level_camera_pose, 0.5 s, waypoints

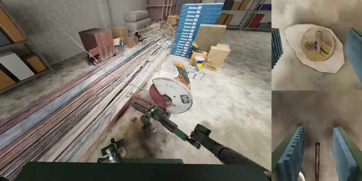R 77 926 393, 0 100 0, -56 0 83, 26. L -187 813 218, -14 94 30, 90 0 43, 59. Base. Camera 939, -2 70 72, 100 3 0
R519732348500600500444500583026 L453703305486594530590500543059 B500500500

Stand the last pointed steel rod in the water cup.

R519731348500600500444500583000 L453703305486594530590500543060
